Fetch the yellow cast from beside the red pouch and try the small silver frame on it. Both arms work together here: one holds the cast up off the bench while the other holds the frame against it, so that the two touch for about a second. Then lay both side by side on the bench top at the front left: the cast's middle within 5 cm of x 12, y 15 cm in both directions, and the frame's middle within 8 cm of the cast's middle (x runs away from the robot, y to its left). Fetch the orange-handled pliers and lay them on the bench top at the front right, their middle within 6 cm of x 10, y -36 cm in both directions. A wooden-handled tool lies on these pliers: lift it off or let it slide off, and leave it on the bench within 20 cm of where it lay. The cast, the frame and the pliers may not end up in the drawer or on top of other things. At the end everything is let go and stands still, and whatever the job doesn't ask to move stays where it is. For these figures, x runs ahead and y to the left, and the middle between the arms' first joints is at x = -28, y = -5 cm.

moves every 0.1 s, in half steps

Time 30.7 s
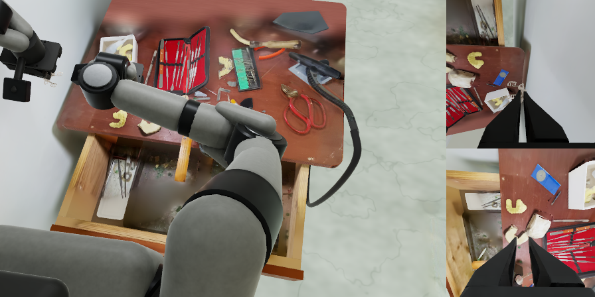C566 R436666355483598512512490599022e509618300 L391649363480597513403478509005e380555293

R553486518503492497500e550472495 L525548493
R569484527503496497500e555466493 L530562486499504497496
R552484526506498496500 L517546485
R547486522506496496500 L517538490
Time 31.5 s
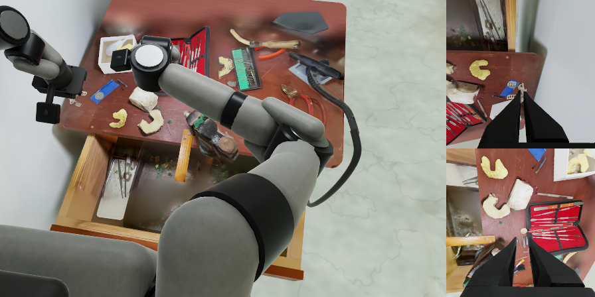C566 R457663365486597518505483598022e524612296 L398666360482597514402481510005e380561297

R548492525505492498500 L518534494
R568492533508496497500 L521542491501504498496
R551498519 L515534489
R542504513503496499500 L513530490
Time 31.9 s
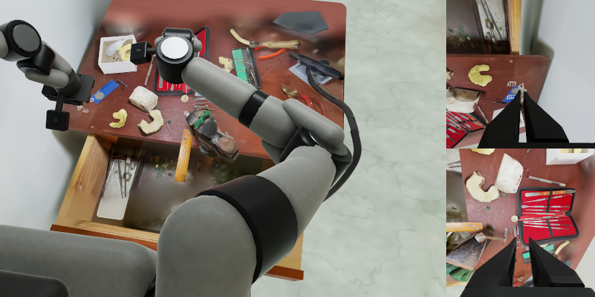C566 R468662371488597522502478598022e529611293 L400673359482597515402481510005e381564299

R547500522504492500500 L518530494
R569500531505496498500 L519536495
R549502518 L514528493
R546508515503498497500 L507526494
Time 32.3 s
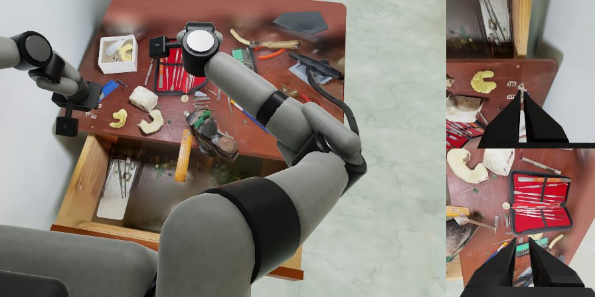C566 R478661376488596525498474597022e534611290 L403678358483598514402482511004e382568301

R552506522505494498500 L503528499
R569506531505496498500 L504532500
R554506521 L506524496
R543508516503498499500 L507518499
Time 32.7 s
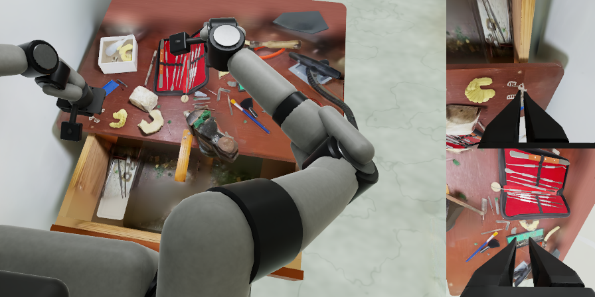C566 R489662382489595529494470595022e537610288 L403683358483597514402481511004e382571303

R549508523505494498500 L504518502
R562508528505496498500 L504520502
R569510527503498497500 L507512499
R561512526505496498500 L508502501
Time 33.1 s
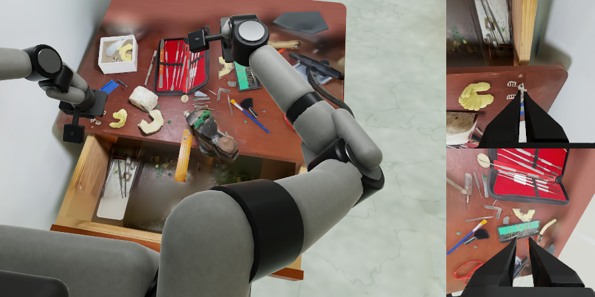C566 R500663388490594533490466594022e538610287 L403686358482597514402481511004e382572304

R544508519 L506498502
R546508519503498497500 L506498502502502496522
R550506525505494498500 L506498502502502496522
R557506529508496497500 L506500500501500498517e508494501
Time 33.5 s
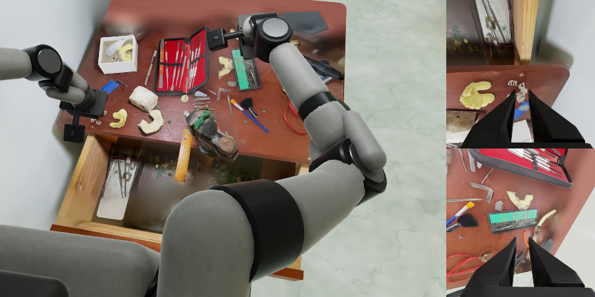C566 R511665392491593536486463592022e539610287 L403686358483597515402481511024e383572304

R554506527506496496500 L503500499e510496502
R543506522503496497500e493512506 L507478499
R538502523504498500500e493512506 L508456501
R529508519504496500500 L507440499
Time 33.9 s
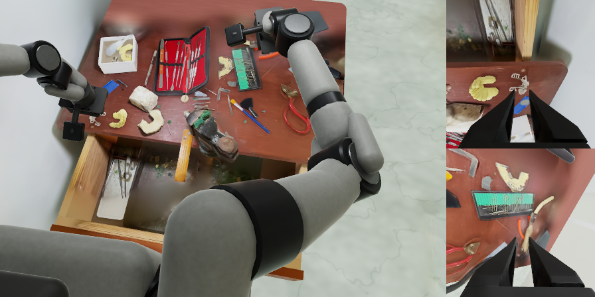C566 R521666397492592539484460590022e538611288 L405682358484598515402482512025e383569303

R526518515 L499440493
R517518516 L496442494
R511514515503498499500 L499450493
R500508511 L499468493
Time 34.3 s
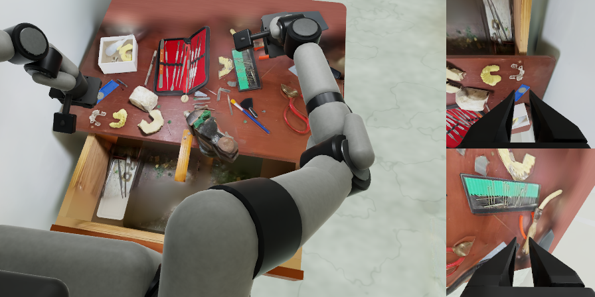C566 R525671399492592539482461590022e536612290 L405671358484597516402482511025e382562299

R496508509 L498488495
R498514510 L496498494
R499518508 L497500492
R497514507 L497502492
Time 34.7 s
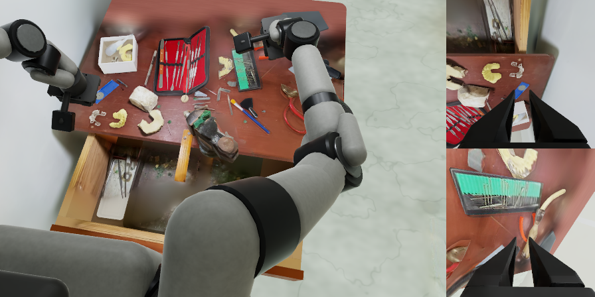C566 R525675400492592539482460590022e533613291 L405670358484597516402482511025e382561298

R495504507 L497502492
R496506505 L497502492
R498508506 L496502494
R498508504 L497502497
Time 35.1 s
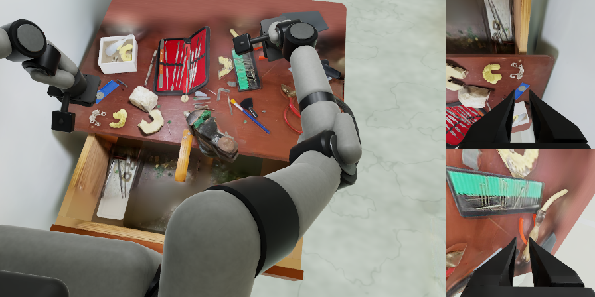C566 R525677401492592539481460590022e532614292 L405670358484597515402482511025e382561298

R497508503 L499500497
R496510505
R498508504
R497502501
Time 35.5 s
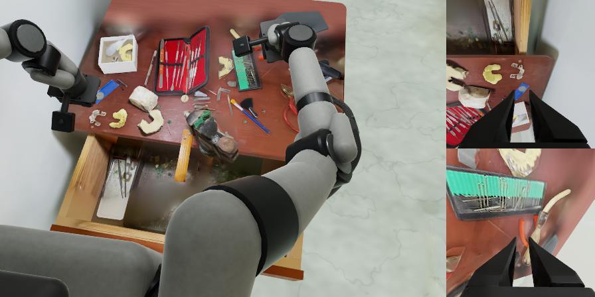C566 R525679401492592539481460590022e531614293 L405670357484597515402482511025e382561298

R497496501
R499496502
hold
R497496501
R499496502
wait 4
R498508504502500501500
R495516507504498502500
R493522506
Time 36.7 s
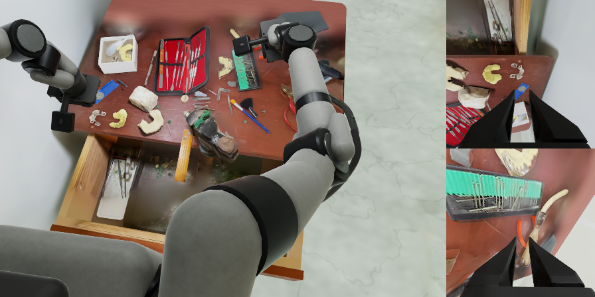C566 R524679403491591541481458589022e530614294 L405670357484597515402482511025e382561298

R492524503500496500500
R493514501
R495510502
R496512505
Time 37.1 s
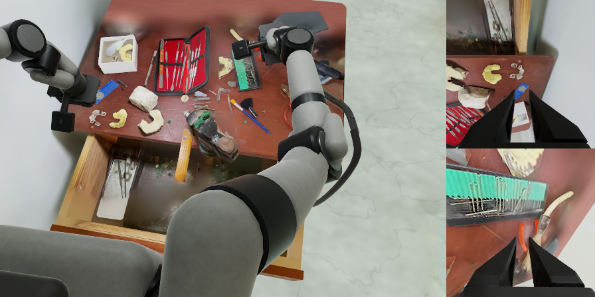C566 R524683403491591541480458589022e528615295 L405670357484597515402482511025e382561298

R497510503
R497508503
R498508504
R499508502
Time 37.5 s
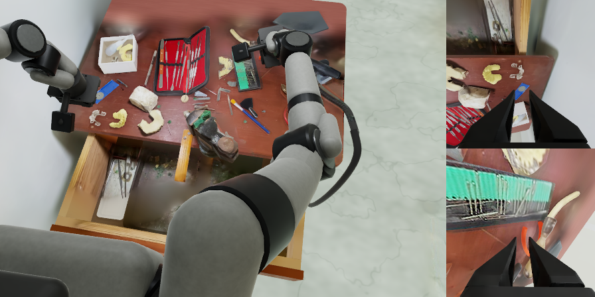C566 R524685403491591541480458589022e526615296 L405670357484597515402482511025e382561298

hold
R497498501
hold
hold
R498500506
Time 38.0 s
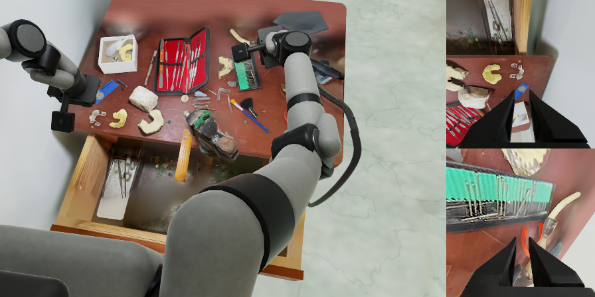C566 R523686403491591541480458589022e525615296 L405670357484597515402482511025e382561298

R497504507
R498504506
R496500505
R497500503
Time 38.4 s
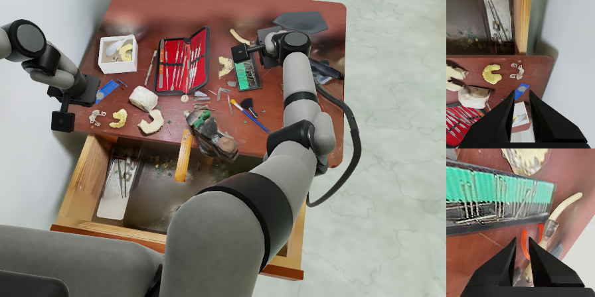C566 R523687404490591541480458589022e523615298 L405670357484597515402482511025e382561298

R499502502
R500504500
R501506498
R500500500
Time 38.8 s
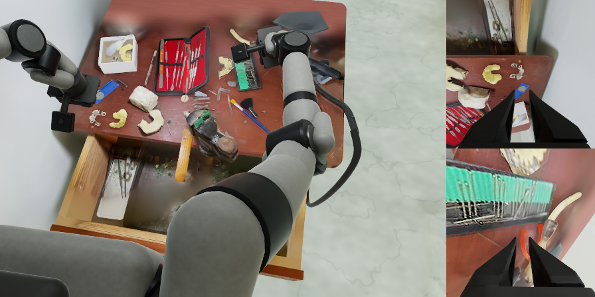C566 R523687404490591541480458588022e523615298 L405670357484597515402482511025e382561298

R500500500
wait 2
R501500498
R501498498
R498500504500500500495
R498502510500500500495
R496504509500500500491
R491504507500500500494
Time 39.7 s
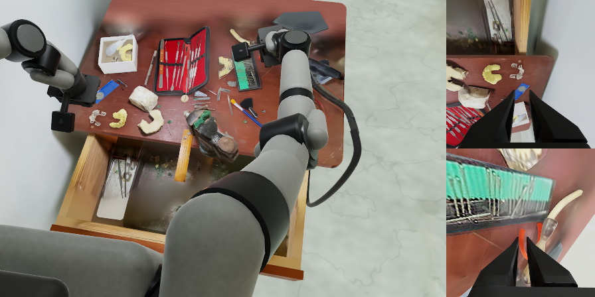C566 R524687405491591541480458589014e520614300 L405670357484597515402482511025e382561298

R492502503500498500487
R493500501500498500487
R493500501501500503488
R495500502501500503488
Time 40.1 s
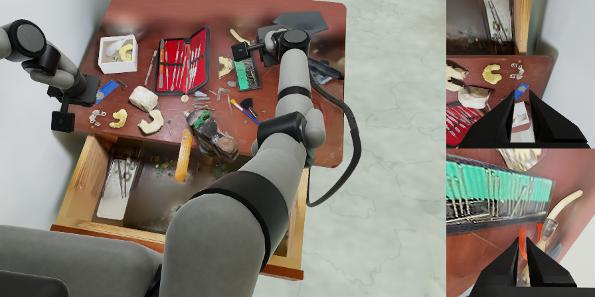C566 R524687406491591541480458589013e519613301 L405670357484597515402482511025e382561298

R495498502502500501488
R495498502
hold
hold
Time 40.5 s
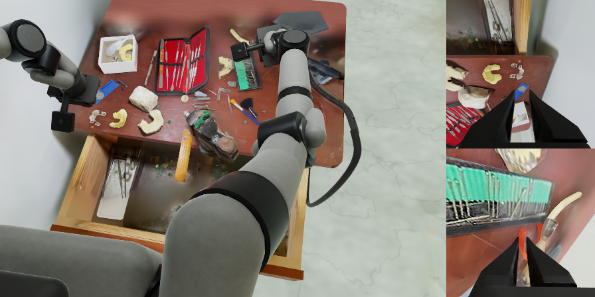C566 R523687406491591541480458588013e519613301 L405670357484597515402482511025e382561298

hold
hold
hold
R508498501
R516494504
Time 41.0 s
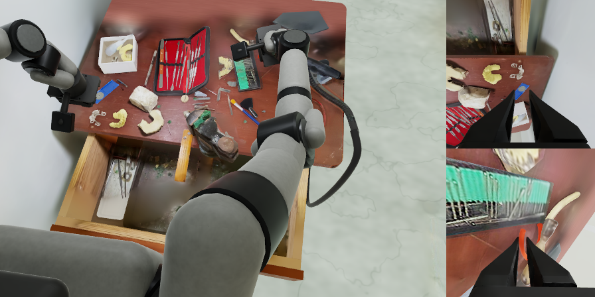C566 R524687406490591541480457588013e520614301 L405670357484597515402482511025e382561298

R515488506509506510490
R505478509516510518490
R512472514520518519490
R522470516521522517490
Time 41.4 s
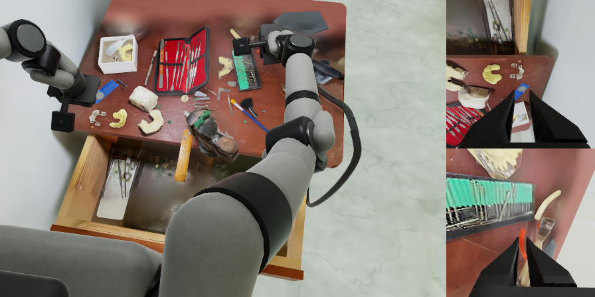C566 R523683409483584552493446584013e524614298 L405670357484597515402482511025e382561298

R522478514518524519490
R516486513516526520490
R514490513515526521490e511534479
R512484514515524521490e506534481
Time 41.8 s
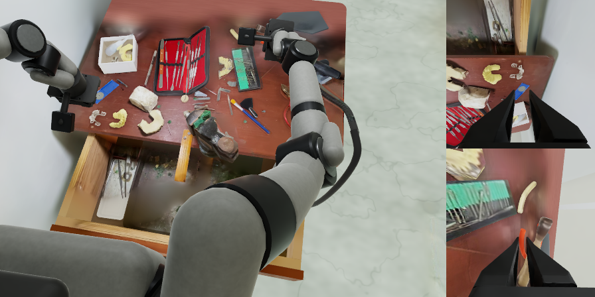C566 R525679412482574565516437576013e527619294 L405670357484597515402482511025e382561298

R514478513513522525490
R519474512510520528490
R525466513509518530490
R523466512508516532490
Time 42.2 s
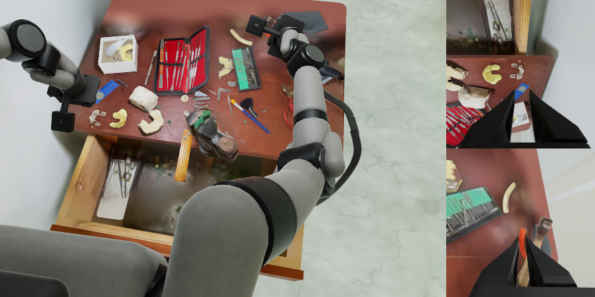C566 R529675414477565572539438568013e528622292 L405670357484597515402482511025e382561298

R519466506508510534490
R518468503505506535490
R520472500503502534490
R525472497503502534490
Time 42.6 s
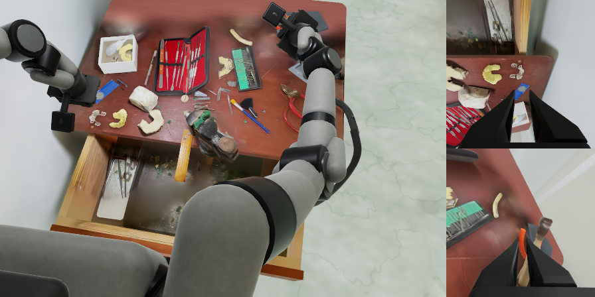C566 R533669414466556576557448564013e528623292 L405670357484597515402482511025e382561298

R513476501502500520490
R500482504502498505490
R493484506
R496486505
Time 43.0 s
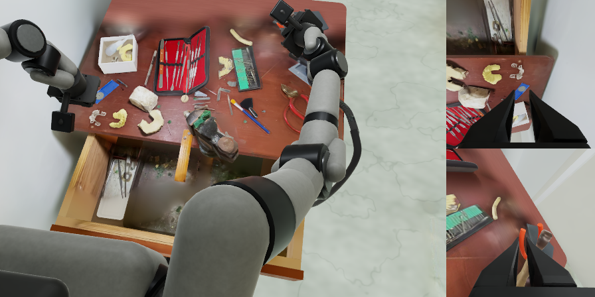C566 R534668414463553576560451563013e528622292 L405670357484597515402482511025e382561298

R501490503
R501492503
R501492503
R500496500
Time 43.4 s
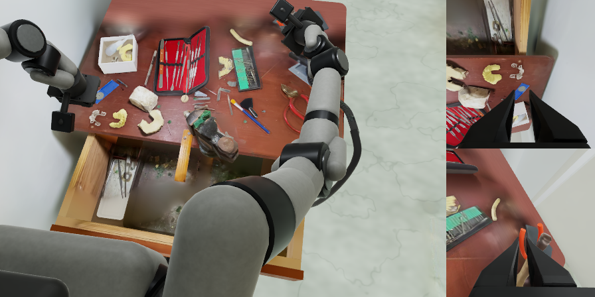C566 R534667415462553576560451563013e528622293 L405670357484597515402482511025e382561298

hold
hold
R501504498
R501504498
R475502507498500504490
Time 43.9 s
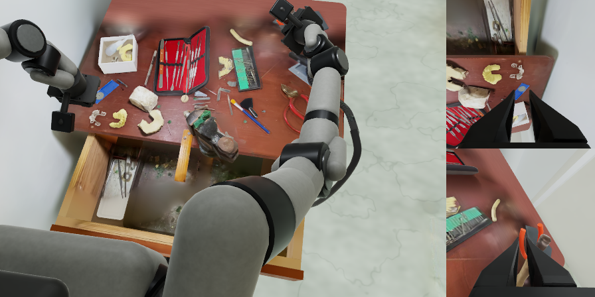C566 R534666415462552576560451563013e527622293 L405670357484597515402482511025e382561298

R449500518
R429494524500500504490
R420488529502500505490
R428484526
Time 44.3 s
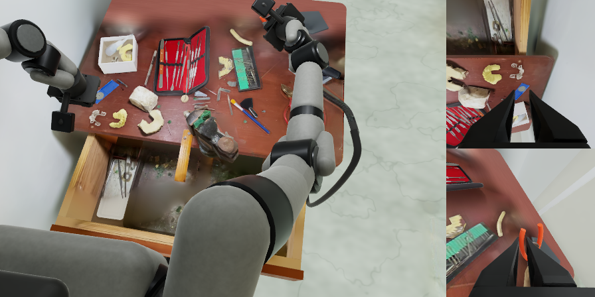C566 R521666418461553575561454564013e524623294 L405670357484597515402482511025e382561298

R430482523
R447478519
R444480515e479514504
R438482513e477516503
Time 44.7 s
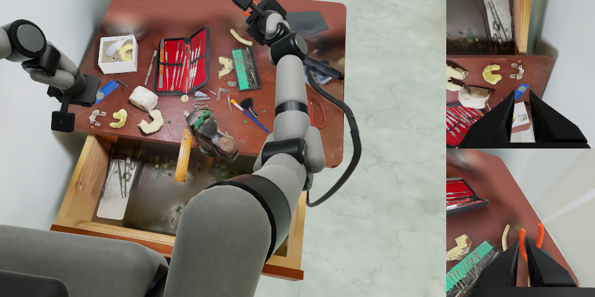C566 R510663421461552576561454564013e521624295 L405670357484597515402482511025e382561298

R445484512503500497490
R447484491501500483490
R452482469498502469490
R471484475501500477490
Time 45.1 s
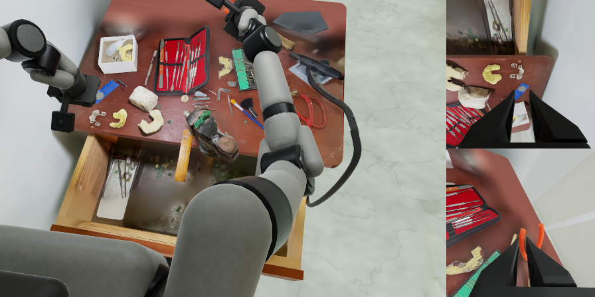C566 R497659419466557575555447565013e522627293 L405670357484597515402482511025e382561298

R493494465501500477490
R507504442499500467490
R498502454500498474490
R512510455500498480490
